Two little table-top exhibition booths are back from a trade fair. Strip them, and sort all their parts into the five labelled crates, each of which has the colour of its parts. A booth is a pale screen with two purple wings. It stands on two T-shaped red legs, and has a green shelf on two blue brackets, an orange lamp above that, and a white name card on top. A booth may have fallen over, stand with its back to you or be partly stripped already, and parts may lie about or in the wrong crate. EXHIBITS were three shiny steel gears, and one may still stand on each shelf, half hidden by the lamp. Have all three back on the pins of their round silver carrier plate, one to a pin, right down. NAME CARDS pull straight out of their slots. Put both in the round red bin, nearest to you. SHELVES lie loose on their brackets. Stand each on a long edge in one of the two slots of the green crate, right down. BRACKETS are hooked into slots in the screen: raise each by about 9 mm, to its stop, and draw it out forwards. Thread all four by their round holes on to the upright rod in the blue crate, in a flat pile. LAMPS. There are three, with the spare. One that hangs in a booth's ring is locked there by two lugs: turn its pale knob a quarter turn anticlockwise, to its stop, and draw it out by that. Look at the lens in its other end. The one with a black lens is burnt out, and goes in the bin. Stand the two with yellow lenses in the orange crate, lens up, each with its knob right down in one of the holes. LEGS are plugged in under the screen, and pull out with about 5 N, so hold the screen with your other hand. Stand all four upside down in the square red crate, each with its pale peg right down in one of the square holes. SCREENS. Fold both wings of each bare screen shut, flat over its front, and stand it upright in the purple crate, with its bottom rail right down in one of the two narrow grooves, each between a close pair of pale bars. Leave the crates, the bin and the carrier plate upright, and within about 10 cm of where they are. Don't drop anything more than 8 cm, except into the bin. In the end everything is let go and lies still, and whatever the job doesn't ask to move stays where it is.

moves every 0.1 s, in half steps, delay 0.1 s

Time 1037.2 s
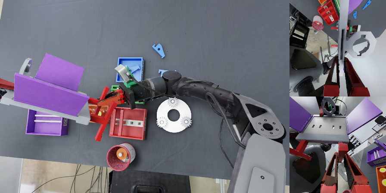C577 R447605262416454471446570547012 L429563264565573480548481586012

R519540503495514492490
R511530505498508496490 L507504497
R506508506500500500490 L507520485496506502490
R502500508 L506520487496506502490
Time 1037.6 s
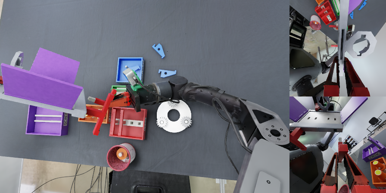C577 R450611262413457475450572549012 L428560266567572483545478587012

R499498509 L504514490
R500498507 L504508493
R500500507 L502504497
R500500507
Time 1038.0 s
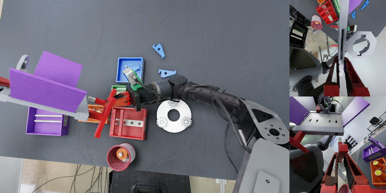C577 R449611262413457475450572549012 L429562265566572481546480586012

R501500506
hold
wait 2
R509508496494498487490
R515518491490498475490
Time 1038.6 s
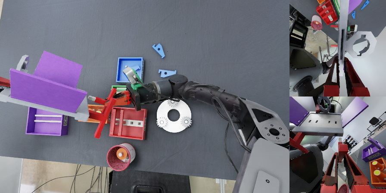C577 R449612262411461475454576545012 L429562265566572481546480586012

R517518487485498457490
R521516490478496441490
R523506491482496443490
R520502494487498449490
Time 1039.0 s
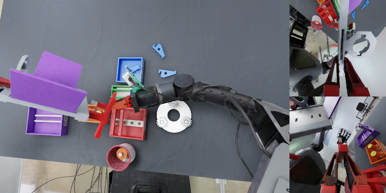C577 R450616259404489474482594530012 L429562265566572481546480586012

R516502494489498455490
R514502492488498459490
R512502493490496460490
R510504492490496460490
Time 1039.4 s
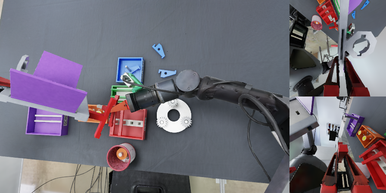C577 R452619257406518471513598517012 L429562265566572481546480586012

R506504490488494459490
R506504487487492456490
R505508489485492450490
R501510487482490446490
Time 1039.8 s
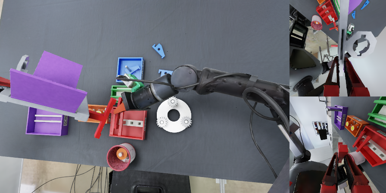C577 R456623255420548463551586501012 L429562265566572481546480586012

R499516483479488439490
R499524483477488436490
R495532485477488436490
R494538484475488434490
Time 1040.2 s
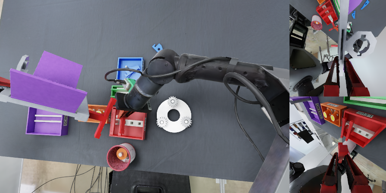C577 R459628251448568449582557491012 L429562265566572481546480586012

R490546479475488442490
R486552477477488450490
R487556480482492465490
R486556481487494480490
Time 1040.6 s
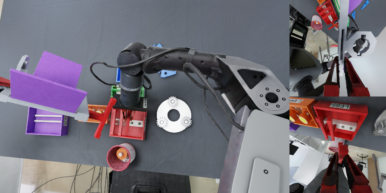C577 R459638249479574436598520490012 L429562265566572481546480586012

R490546486494496491490
R494538491
R497528493
R500522496
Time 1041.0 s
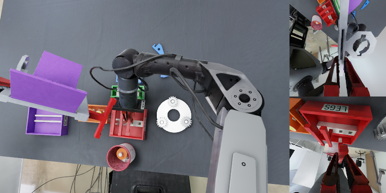C577 R458644248481573434598517491012 L429562265566572481546480586012

R500516496
R500514496
R499510497
R499506497
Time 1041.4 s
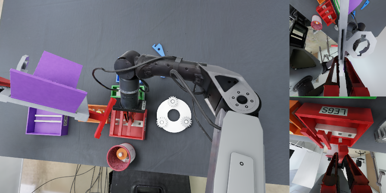C577 R458646248481573434598517491012 L429562265566572481546480586012

R499504497
R499504497
R499504497
R499502497
hold
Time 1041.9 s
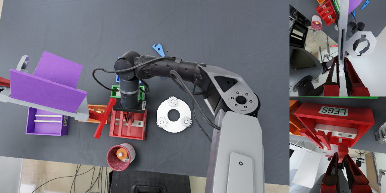C577 R458647248481573434598517491012 L429562265566572481546480586012

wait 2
R497504501
R497508501
R494508501
R494508501
R494506501
R497508501
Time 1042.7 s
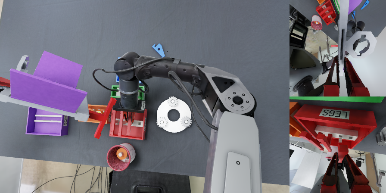C577 R457648248481573434598517491012 L429562265566572481546480586012

R498510499
R500506500
R500504500
hold
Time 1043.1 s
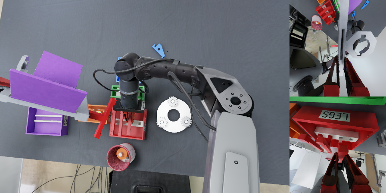C577 R457649248481573434598517491012 L429562265566572481546480586012

R502502504
R506500506
R507498507
R509498508500502500490
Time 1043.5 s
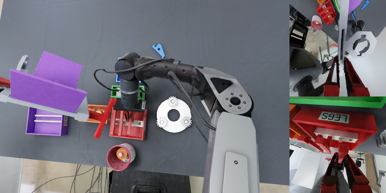C577 R457650249482573434598517492012 L429562265566572481546480586012

R507498507
R507500507
R509500508
R507500507
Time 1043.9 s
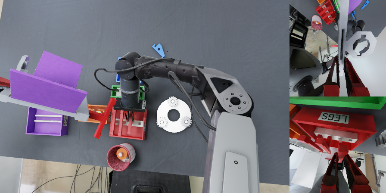C577 R458649249482572434598518492012 L429562265566572481546480586012

R504502505503502495490
R500502500506502494490
R498504499509500494490
R499504502508500495490
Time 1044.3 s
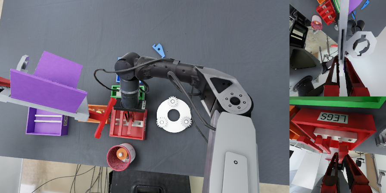C577 R457650248483574435598515491012 L429562265566572481546480586012

R499504502507500493490
R497504501509500489490
R497506501512500489490
R497504501512500489490
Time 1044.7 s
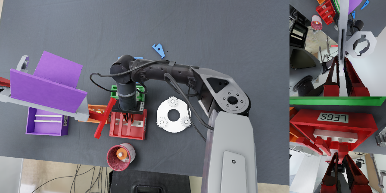C577 R456651248488579439599509492012 L429562265566572481546480586012

R497500501509500494490
R499502502506498494490
R500504500507500493490
R500506500508500491490
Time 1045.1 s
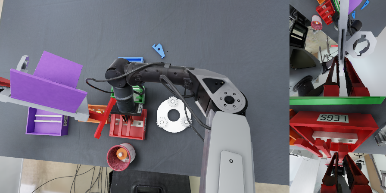C577 R456651247492582443600504492012 L429562265566572481546480586012

R499506497508500491490
R499506497507500493490
R500506500505500496490
R501508503
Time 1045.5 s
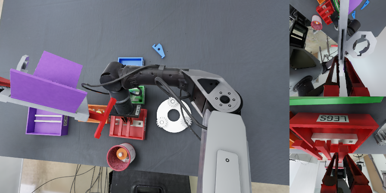C577 R455652247495584445600501492012 L429562265566572481546480586012

R502510504504500498490
R502512504
R502510504
R502506504
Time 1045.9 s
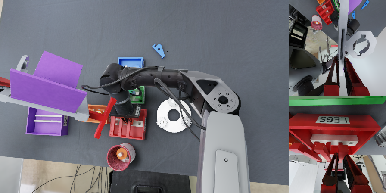C577 R455654247496584447600501493012 L429562265566572481546480586012

R502502504
R502502504
R502502504
R502502504
R502502504
hold
R501502503501502498514
R499502502501502498507
R500500500
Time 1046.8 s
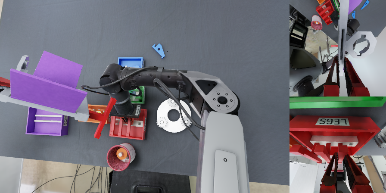C577 R455654248496585448600500492020 L429562265566572481546480586012

R499496494
R500498496
R500498496
hold
R501476513499500502500 L482512503488490500490
R502452530 L463522505479478499490
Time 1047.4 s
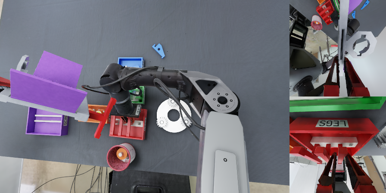C577 R455653247496584446600500492019 L428562265566572481545481587012

R496438543499508528500 L431538511466462497490
R489432547500516552500 L412546515457452496490
R497442546497526564511 L400552519453446496490
R502450542493528571511 L396554519453444496490
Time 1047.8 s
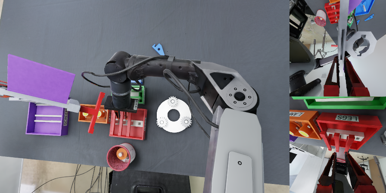C577 R450639254459573445591538483026 L412572267574565483513511599012

R502456542490530572507 L397554517454446497490
R501460539488532571500 L400552515454448497490
R497462534488530571500 L420542511462458497490
R497466534488530571500 L437532510472466496490
